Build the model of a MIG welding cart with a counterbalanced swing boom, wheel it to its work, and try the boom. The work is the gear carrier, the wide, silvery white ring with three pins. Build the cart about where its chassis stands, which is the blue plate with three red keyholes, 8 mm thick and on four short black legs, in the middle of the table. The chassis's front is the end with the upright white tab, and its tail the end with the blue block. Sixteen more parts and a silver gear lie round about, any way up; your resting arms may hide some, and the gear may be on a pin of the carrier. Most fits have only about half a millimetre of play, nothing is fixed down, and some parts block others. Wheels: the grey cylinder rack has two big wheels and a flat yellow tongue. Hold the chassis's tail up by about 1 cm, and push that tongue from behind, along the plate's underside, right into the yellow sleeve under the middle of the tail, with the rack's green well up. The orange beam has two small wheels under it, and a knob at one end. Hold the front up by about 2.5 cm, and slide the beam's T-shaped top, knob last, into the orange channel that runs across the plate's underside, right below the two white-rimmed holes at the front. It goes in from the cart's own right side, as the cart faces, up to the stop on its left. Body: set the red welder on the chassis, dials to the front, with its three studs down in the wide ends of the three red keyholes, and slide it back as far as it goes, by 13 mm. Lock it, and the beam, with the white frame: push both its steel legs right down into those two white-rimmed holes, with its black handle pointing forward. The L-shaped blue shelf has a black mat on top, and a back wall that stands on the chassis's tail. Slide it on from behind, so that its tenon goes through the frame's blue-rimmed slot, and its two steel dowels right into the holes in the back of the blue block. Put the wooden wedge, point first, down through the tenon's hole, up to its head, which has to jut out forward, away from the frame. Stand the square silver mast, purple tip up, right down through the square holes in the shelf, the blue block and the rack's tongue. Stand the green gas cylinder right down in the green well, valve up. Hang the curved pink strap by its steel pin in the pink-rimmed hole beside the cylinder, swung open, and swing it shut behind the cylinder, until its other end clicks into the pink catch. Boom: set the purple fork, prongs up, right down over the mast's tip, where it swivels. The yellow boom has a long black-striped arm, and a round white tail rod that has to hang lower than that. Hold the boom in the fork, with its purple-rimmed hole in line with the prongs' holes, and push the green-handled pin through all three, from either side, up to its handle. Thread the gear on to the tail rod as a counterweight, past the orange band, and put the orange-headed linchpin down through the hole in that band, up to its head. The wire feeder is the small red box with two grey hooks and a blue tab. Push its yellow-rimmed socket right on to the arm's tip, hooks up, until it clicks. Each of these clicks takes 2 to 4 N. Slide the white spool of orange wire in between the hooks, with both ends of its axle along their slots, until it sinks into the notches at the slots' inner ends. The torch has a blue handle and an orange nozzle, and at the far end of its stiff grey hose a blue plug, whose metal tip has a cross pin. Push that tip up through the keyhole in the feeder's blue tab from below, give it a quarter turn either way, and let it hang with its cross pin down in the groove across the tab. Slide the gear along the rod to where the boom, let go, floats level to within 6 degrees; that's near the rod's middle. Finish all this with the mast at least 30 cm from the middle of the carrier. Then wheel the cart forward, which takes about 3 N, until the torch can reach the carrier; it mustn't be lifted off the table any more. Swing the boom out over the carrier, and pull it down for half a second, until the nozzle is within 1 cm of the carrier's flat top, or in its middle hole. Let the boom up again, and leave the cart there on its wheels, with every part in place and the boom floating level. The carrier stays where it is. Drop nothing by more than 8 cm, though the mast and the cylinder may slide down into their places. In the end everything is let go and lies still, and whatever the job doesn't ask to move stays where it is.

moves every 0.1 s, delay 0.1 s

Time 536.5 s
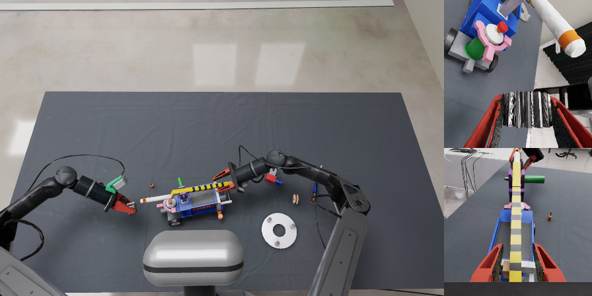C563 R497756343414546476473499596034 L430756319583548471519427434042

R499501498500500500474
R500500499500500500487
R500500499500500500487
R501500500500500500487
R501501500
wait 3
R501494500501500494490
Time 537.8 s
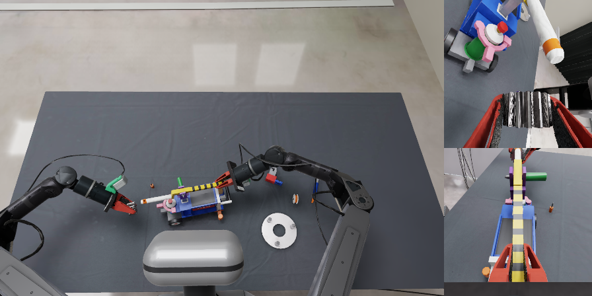C563 R498753342422559478474501596014 L430756319583548471519427434042

R501479502506498486490
R499486502505498491490
R498492502503499497490
R499496501
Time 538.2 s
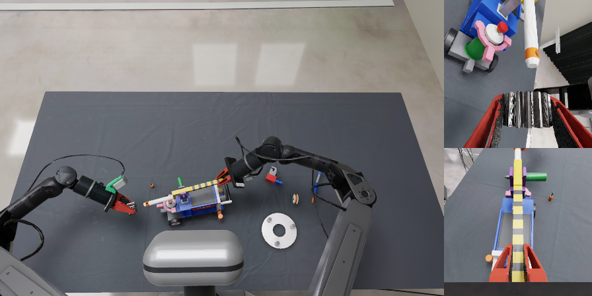C563 R499748343433572481472500596014 L430756319583548471519427434042

R499497501
R499497500
R499497500
R500498501
R500498501
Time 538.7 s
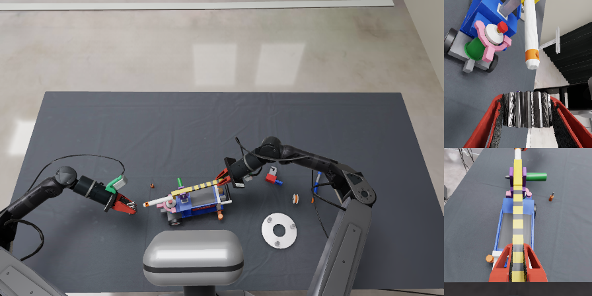C563 R499748342433572481472500596014 L430756319583548471519427434042

R499498501
R499498501
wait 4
L502499500
L504499501
L506498501
L505498502
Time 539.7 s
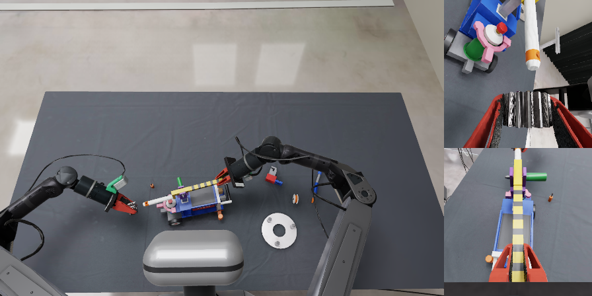C563 R499747343433572481472500596014 L431755319583548471519427435042

L505497501501501501490
L504497502
L504497502
L503497502
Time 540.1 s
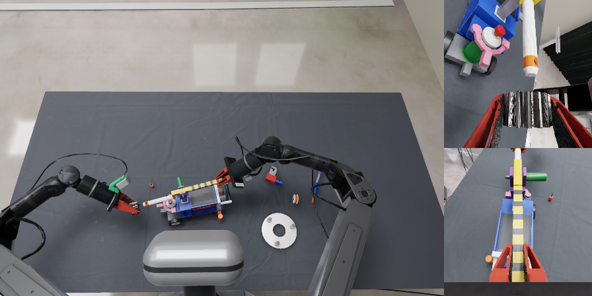C563 R499747343433572481472500596014 L433755319582549471520427434042

L503498502
L503498502500500501490
L503498502
L502497502
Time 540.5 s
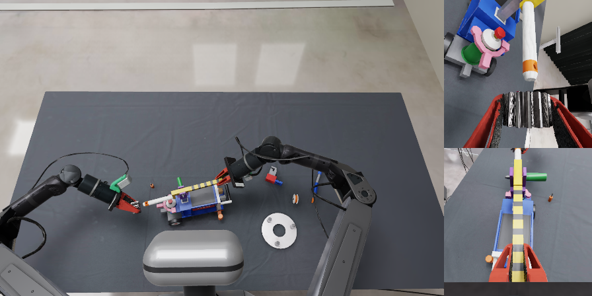C563 R499747343433572481472500596014 L434755320582549470520427435042

L502498502
L502498501
L503498501
L503498502
